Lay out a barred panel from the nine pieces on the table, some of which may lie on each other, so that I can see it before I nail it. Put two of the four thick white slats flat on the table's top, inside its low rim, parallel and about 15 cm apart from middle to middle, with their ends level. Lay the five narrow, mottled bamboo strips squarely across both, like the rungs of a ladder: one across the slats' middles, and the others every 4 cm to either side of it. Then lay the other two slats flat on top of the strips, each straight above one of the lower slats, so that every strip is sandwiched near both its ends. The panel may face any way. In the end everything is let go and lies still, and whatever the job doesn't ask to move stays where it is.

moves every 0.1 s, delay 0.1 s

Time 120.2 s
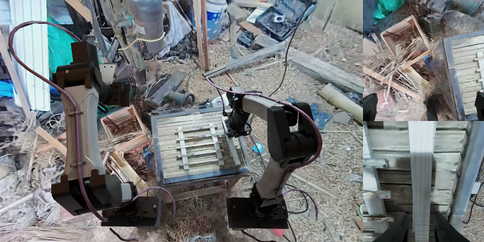C558 R552708360499600498599501517022 L442642361501589546600499498090

R499499503
R499499502
R499499502
R500499502
R499499502
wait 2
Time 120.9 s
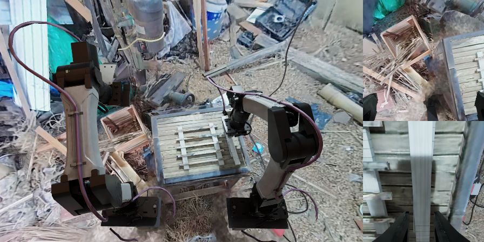C558 R552708361499600499599502516022 L442642361501589546600499498090

hold
hold
hold
R500505499500499500513
R499508499500499500513
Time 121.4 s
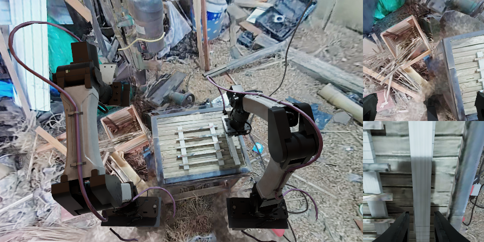C558 R552708361499600499599502516025 L442642361501589546600499498090

R499514499500499500507
R500518497
R501522495
R501523493497499500500
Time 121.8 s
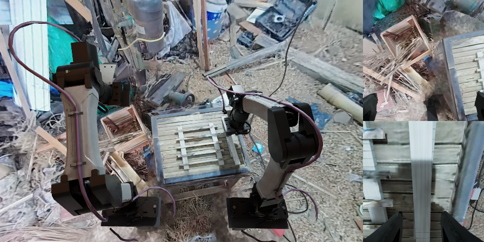C558 R551709363498600502599502516035 L442642361501589546600499498090

R501520493497500500500
R500518493497499500500
R500518493497499500500
R500519492496499500500
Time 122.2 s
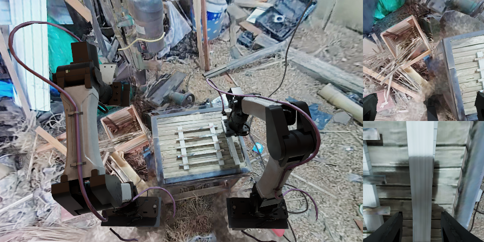C558 R551712363498600503599502516035 L442642361501589546600499498090

R501519491496499499500
R501516491496499499500
R501513491497500500500
R501512491497500500500
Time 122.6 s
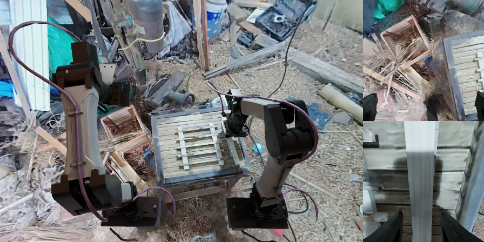C558 R551714363498600502599502516035 L442642361501589546600499498090

R501511490496499499500
R501510490496499499500
R501510491496499499500
R501509491496500499500
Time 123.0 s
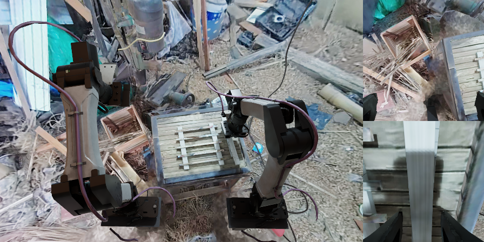C558 R551715362498600502599502516035 L442642361501589546600499498090

R501506494
R500503497
hold
hold
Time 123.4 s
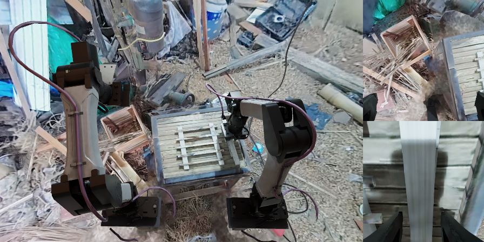C558 R552717361498600499599502516035 L442642361501589546600499498090

R500500500500500500474
R500500500500499500474
R500500500500499500487
R500500500500500500490
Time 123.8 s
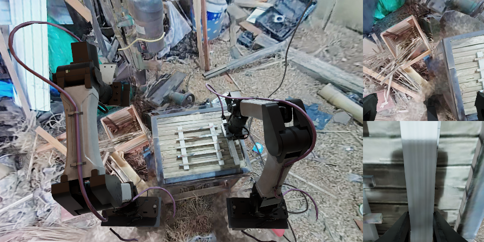C558 R552717361498600499599502516020 L442642361501589546600499498090

R500500500500500500490
R500500500500500500490
R500497500
R500493500
R500486500
R500479500
R500473501
R500468503
R496469505503500501490
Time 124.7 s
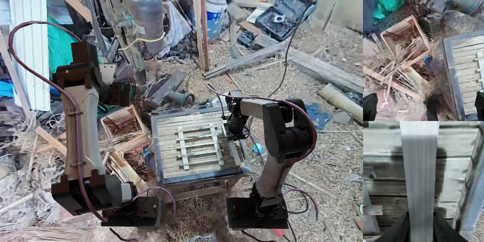C558 R552715359499600496599502516020 L442642361501589546600499498090

R493474504503500500490
R479481502
R466485502
R472486504503502501490
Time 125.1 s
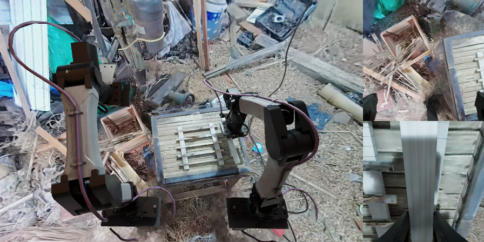C558 R548710359499600496598502518020 L442642361501589546600499498090

R470487505503504501490
R468490504502505501490
R459491504502504500490
R468493504501504500490
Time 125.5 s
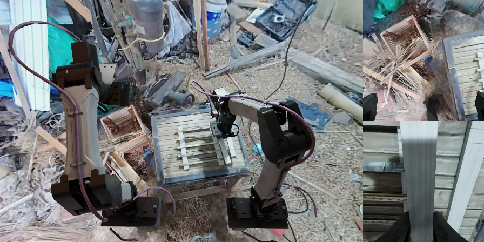C558 R539709359499600498598502519020 L442642361501589546600499498090

R470494503501505500490
R468494502501506500490
R460494503501505500490
R467494503501504500490
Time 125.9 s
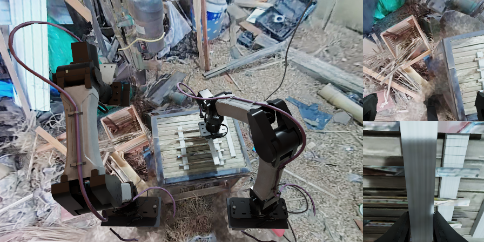C558 R526709358499600498598502519020 L442642361501589546600499498090

R469494503501505500490
R468494503500505500490
R460494503501504500490
R468494502501503500490
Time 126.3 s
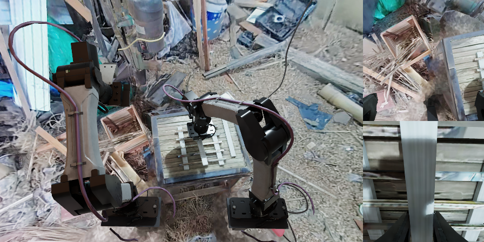C558 R514709357499600498598502518020 L442642361501589546600499498090

R472495501501504500490
R477496502500505500490
R476496503500505500490
R479496502500503500490
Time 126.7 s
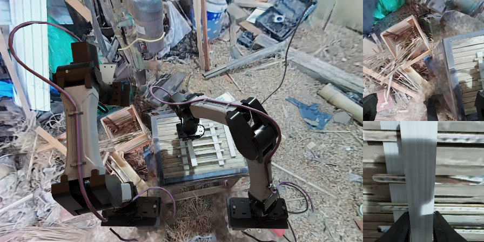C558 R505709356498600499598502517020 L442642361501589546600499498090

R485499502500503500490
R489501502501503500490
R492501502501503500490
R493502503
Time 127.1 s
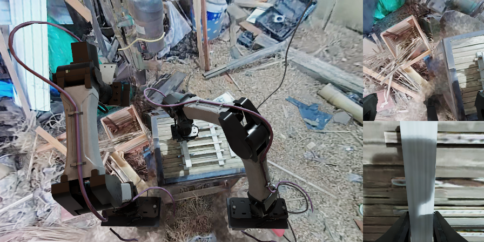C558 R500710355499600498599501516020 L442642361501589546600499498090

R495503506
R496503507
R497503506
R498503505
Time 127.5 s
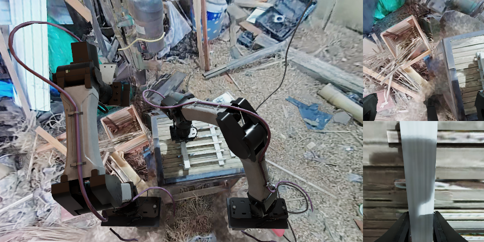C558 R499712355499600498599501516020 L442642361501589546600499498090

R499504504
R500505503
R501505502
R501505502
